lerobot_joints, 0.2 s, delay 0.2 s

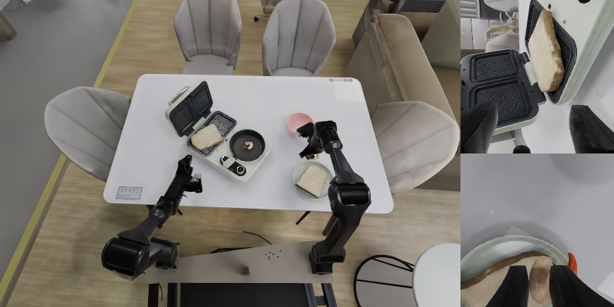R joints 4 107 -90 -5 70 -25, 397 -287 107, 10 -7 -99, 51 -85 11, 15. L joints -12 71 -17 0 -29 88, 319 222 152, 91 -20 -35, -34 7 -94, 54. Camera -102 28 1035, 47 3 -88, 3 -100 -2
{"right_j1.pos": 3.5, "right_j2.pos": 106.6, "right_j3.pos": -89.8, "right_j4.pos": -5.4, "right_j5.pos": 69.9, "right_j6.pos": -25.1, "right_grip.pos": 18, "left_j1.pos": -12.4, "left_j2.pos": 70.9, "left_j3.pos": -17.3, "left_j4.pos": 0.3, "left_j5.pos": -29.0, "left_j6.pos": 87.8, "left_grip.pos": 65}

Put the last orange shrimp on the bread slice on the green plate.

{"right_j1.pos": 2.1, "right_j2.pos": 102.1, "right_j3.pos": -76.9, "right_j4.pos": -3.6, "right_j5.pos": 69.7, "right_j6.pos": -24.3, "right_grip.pos": 11, "left_j1.pos": -12.4, "left_j2.pos": 70.9, "left_j3.pos": -17.3, "left_j4.pos": 0.3, "left_j5.pos": -29.0, "left_j6.pos": 87.8, "left_grip.pos": 66}
